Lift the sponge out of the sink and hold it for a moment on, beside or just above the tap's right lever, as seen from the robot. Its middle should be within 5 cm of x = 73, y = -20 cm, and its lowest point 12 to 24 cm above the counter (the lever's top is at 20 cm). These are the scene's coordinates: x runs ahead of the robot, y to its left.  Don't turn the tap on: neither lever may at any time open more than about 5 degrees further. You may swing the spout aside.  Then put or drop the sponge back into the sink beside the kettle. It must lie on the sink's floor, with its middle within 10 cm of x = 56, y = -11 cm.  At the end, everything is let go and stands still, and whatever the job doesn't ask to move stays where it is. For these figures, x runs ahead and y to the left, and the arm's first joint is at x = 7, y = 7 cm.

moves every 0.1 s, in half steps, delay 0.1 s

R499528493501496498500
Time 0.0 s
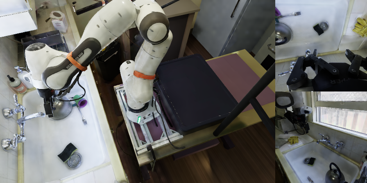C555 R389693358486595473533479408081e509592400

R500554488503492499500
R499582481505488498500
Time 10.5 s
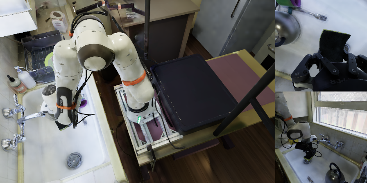C555 R384754374491600499572506430057e458600377

R482452545495516497490
R470448559496518498490
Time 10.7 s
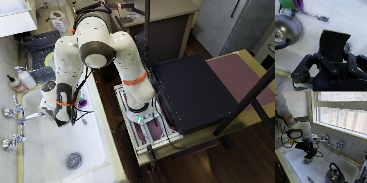C555 R383752377490600499570506429057e460599379

R472452546496514498490
R462448545496514498490
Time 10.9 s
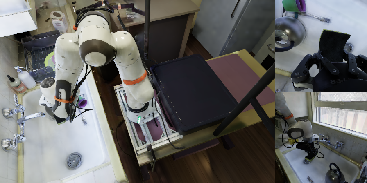C555 R381750382490599499568506427057e461598380

R455444544496514498490
R445440550496516498490
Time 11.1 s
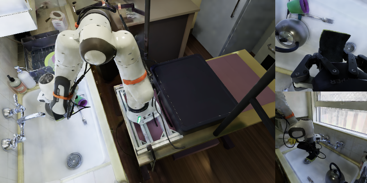C555 R378748385489599499566507425057e461598382

R457448538496514498490
R442434544496514498490
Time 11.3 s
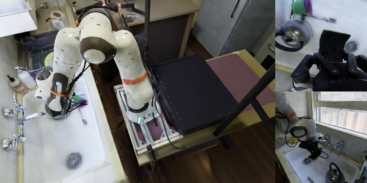C555 R374745389489599500564507424057e461598383

R427420547496514498490
R408398543496512498490
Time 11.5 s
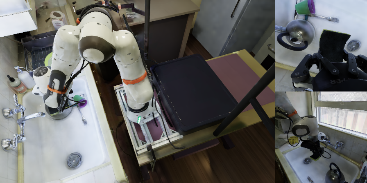C555 R371742393488599500563507422056e461597384

R395384538497510496490
R388378525497508496490
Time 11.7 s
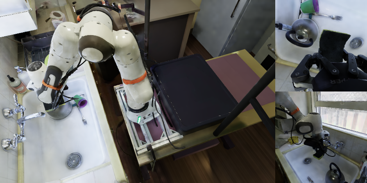C555 R364736396488599500561507421057e461597385

R388378514497508496490
R383388505498506495490
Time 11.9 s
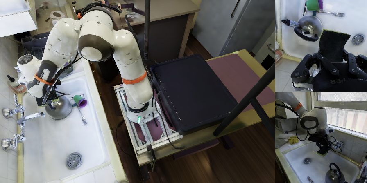C555 R356727398488599499561507421057e461597385

R379402500500506496490
R382428495501506494490
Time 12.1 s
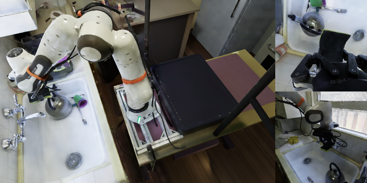C555 R348718399487599498561506421057e460598385

R389452490501506494490
R408472484501508494490
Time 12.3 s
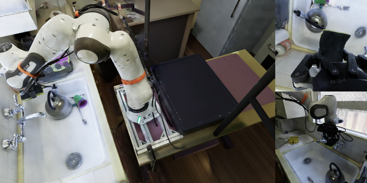C555 R340712399487599499561507421057e457600384

R420486479498508495490
R432492474496506495490
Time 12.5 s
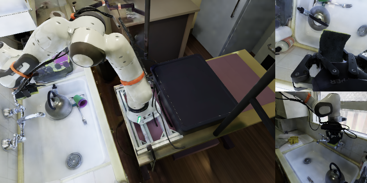C555 R334711399488599500561508421056e452602383

R441492475496506495490
R449490477496506495490
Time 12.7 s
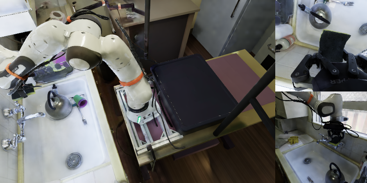C555 R329711398488599501561508421056e449605382

R464488478495506497490
R470488479493506496490
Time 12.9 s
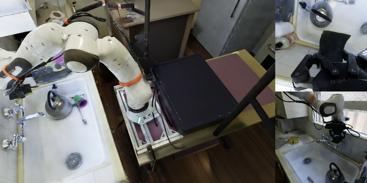C555 R326711398488599501561508421056e446607381

R476488478493506496490
R476488478493506496490
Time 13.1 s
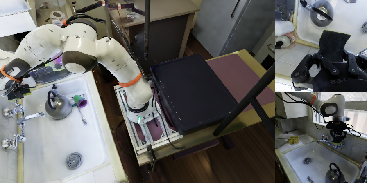C555 R324712398488599501561508421056e445608381

R475490475495506497490
R475490475495506497490
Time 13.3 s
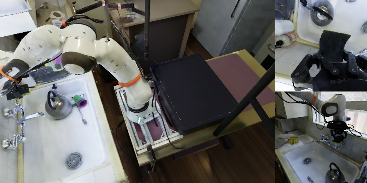C555 R323712398488599501561508421056e444609381

R476492473495506497490
R481490476493506496490
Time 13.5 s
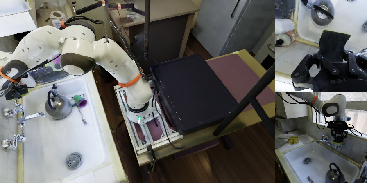C555 R321712397488599501561508421056e443610381

R489490478493506496490
R493488480493506496490
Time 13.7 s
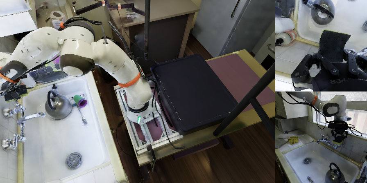C555 R320712397488599501561508421056e442610380

R494488481493506496490
R495486479493506496490
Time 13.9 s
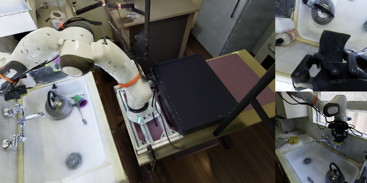C555 R320712397488599501561508421056e441611380

R496486477493506496490
R496488482495504497490
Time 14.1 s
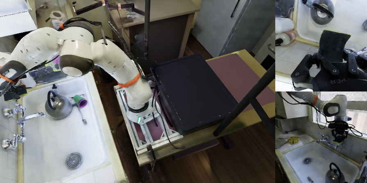C555 R320712396489599500560507420056e441611380

R497492489
R498498495
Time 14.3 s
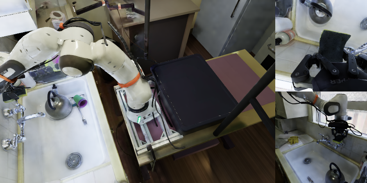C555 R320710395490599499559505420056e441611380

hold
hold
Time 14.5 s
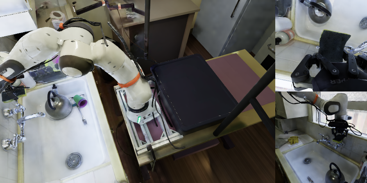C555 R319710394490599498559505419056e441611380

hold
hold
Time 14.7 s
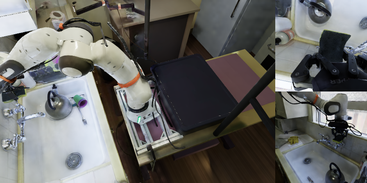C555 R319711394490600499559505419056e441611380

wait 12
R529498509
R559496516
R559496516
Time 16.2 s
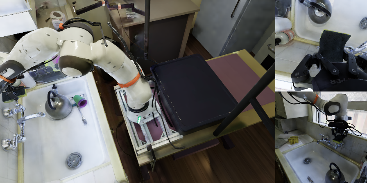C555 R320711395491600498559504419056e441611380

R578500520
R591506520
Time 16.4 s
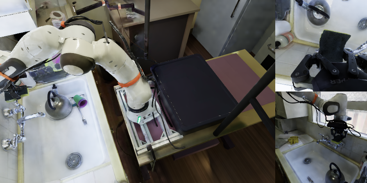C555 R323710396491600497558503418056e443609381

R605512521505496503490
R609530517505496503490
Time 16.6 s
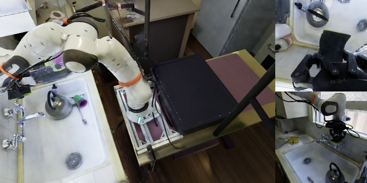C555 R328711397491600497557503418056e447606382

R611542510503496504490
R607554504503496504490
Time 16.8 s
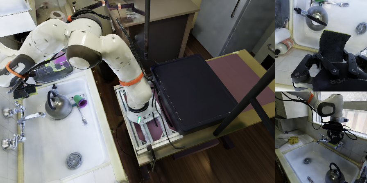C555 R335713399491600498557503418056e451603383

R585544503503494504490
R575550500503494504490
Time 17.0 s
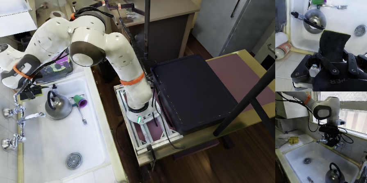C555 R341717399491600498557503418056e454601384

R567558498504494505490
R567570498504494505490
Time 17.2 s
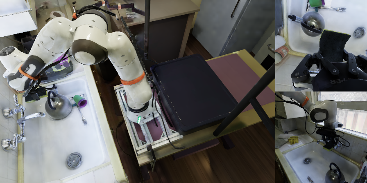C555 R346721399491600498556503417056e456600384

R554558497503494504490
R552560497503492504490
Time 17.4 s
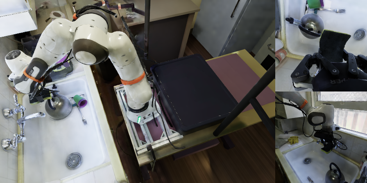C555 R350726399491600498556504417056e456600384

R548564492503494504490
R547576489500494504490
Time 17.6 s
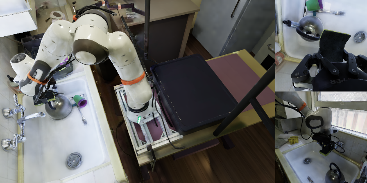C555 R353730400492600499557504418056e456600384

R538566489500494504490
R535572490500494504490
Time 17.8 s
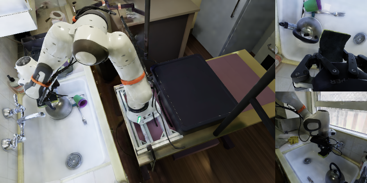C555 R357735399491600499557504418056e456600384

R534578491503494504490
R536586492503496504490
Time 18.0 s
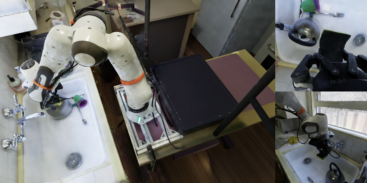C555 R359740398491600498557504418056e454601383

R531572497
R530576498
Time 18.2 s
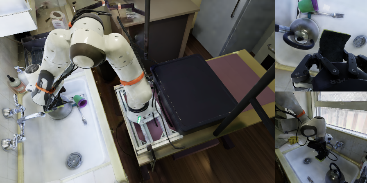C555 R362746396491600499557504418056e452603382

R529578497501496503490
R531586494500496504490
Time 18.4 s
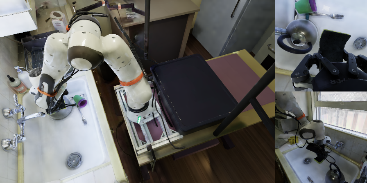C555 R364751396491600499557504418056e449604381

R524570497503494504490
R526576498503494504490
